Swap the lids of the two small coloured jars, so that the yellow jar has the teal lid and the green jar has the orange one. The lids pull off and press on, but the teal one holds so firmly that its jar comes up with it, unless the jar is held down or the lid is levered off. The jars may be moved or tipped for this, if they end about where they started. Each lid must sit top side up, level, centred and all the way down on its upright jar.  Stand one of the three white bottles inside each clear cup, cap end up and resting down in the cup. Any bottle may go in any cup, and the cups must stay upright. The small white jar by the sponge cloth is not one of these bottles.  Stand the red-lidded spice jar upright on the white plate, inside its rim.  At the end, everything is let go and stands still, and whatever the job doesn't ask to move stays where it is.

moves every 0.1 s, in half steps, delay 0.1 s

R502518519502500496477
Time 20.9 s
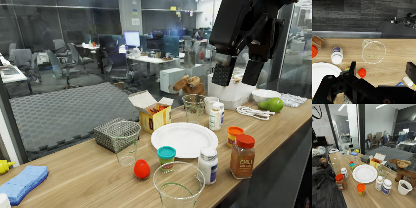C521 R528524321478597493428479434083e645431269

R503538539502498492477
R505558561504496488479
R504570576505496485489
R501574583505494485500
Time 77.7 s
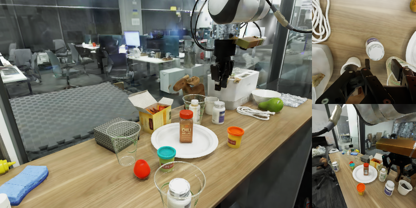C521 R561558431500600500431500428039e606447329

hold
hold
R500516500501498498521
R498532499501498498521
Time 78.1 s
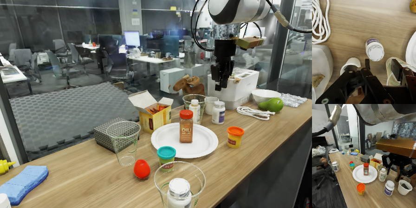C521 R561558431500600500431500428039e606447329

R498550499501498498518
R497562501500500500508
R496564504
R495550506
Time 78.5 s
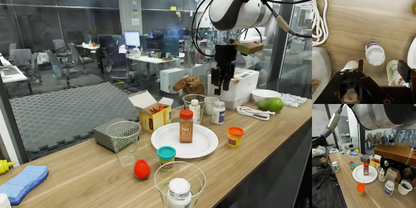C521 R562563430500600500431500427060e605448330

R496544509
R495536511
R496534509
R496532509
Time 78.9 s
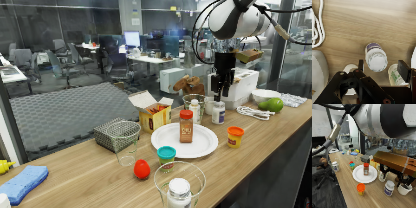C521 R562569430500600500431500427059e604449332

R496532509
R494532508
R494532508
R494528508
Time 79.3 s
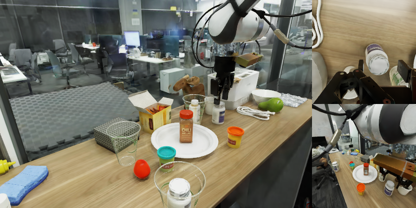C521 R562572430500600500431500427059e604451333

R494522508
R494516508
R494512508
R494512508
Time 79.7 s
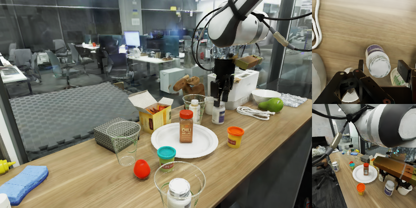C521 R562573430500600500431500427059e603451333

R494510508
R494508508
R494504508
R494504508
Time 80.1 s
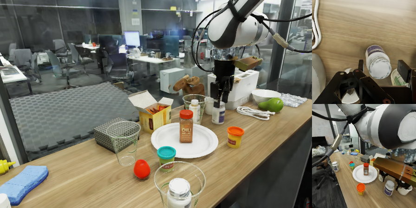C521 R562574430500600500431500427059e603452334

R494502508
R495502506
R495502506
R495502506
R495502506
R495502506
R495502506
R496502504
R496502503
hold
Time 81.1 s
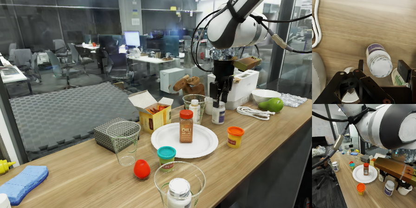C521 R562575431500600500431500427059e603452334

hold
hold
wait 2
R501500498500500500460
R501500498500500500460
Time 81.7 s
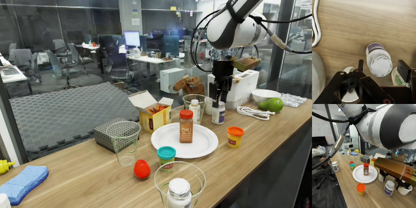C521 R561575431500600500431500427058e603453335

R501500498500500500460
R503500499500500500460
R503500499500500500460
R503500499500500500460
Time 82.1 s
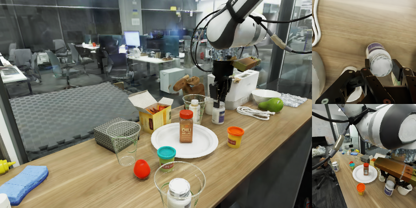C521 R561575431500600500431500427039e603453335

R503500499500500500460
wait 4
R501474498
R501446498
R501402498
R501364494
